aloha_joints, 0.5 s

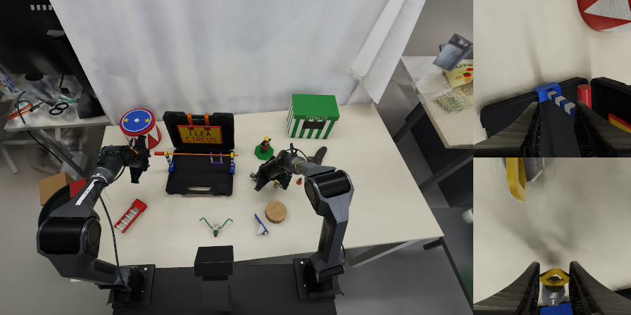R joints 9 114 -61 37 30 104, 373 -147 36, 21 36 -91, -86 51 0, 23. L joints -2 91 -64 -2 38 -81, 389 277 177, 47 -5 -88, 87 -16 47, 28. Camera -112 -33 950, 54 -3 -84, -5 -100 0
[-0.029, 1.587, -1.109, -0.040, 0.670, -1.408, 0.28, 0.149, 1.988, -1.071, 0.640, 0.529, 1.821, 0.23]

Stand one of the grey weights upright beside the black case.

[-0.178, 1.353, -0.945, 0.055, 0.754, -1.407, 0.35, 0.182, 1.925, -1.063, 0.610, 0.514, 1.749, 0.13]
